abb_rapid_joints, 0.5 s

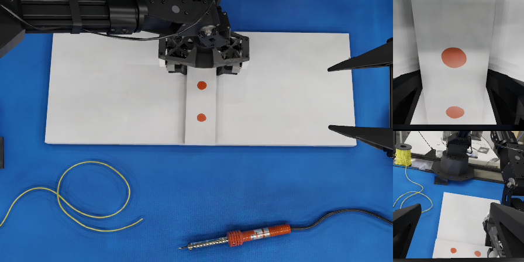R joints 2 -55 70 -1 -15 -9, -7 -182 284, -2 100 -2, 98 2 18, 65. L joints 14 34 -11 0 62 -76, 120 -15 29, 0 1 -100, 0 -100 -1, 54. Camera -150 4 771, 20 -2 -98, 2 -100 2
T_ROB_R: MoveAbsJ [2.1,-55.3,69.6,-1.0,-14.6,-8.6], vmax, fine, tool0;
T_ROB_R: g_MoveTo 65.2;
T_ROB_L: MoveAbsJ [14.4,33.9,-10.9,-0.3,62.2,-76.3], vmax, fine, tool0;
T_ROB_L: g_MoveTo 53.7;

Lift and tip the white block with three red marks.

T_ROB_L: MoveAbsJ [13.9,28.0,-9.9,-0.4,63.9,-73.2], vmax, fine, tool0;
T_ROB_L: g_MoveTo 12.3;
